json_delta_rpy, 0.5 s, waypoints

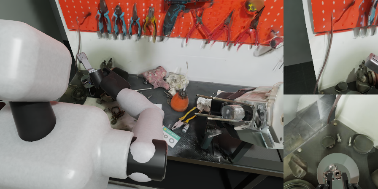R 564 197 47, 55 53 -64, 70 -72 0, 17. L 463 324 213, 93 -25 -27, -26 -96 -2, 70. Camera -177 -246 769, 68 12 -72, 17 -99 0

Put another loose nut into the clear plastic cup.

{"right": {"position": {"x": -35.5, "y": -45.0, "z": 32.1}, "rotation": {"roll": 0.0, "pitch": 0.1, "yaw": -11.0}}}
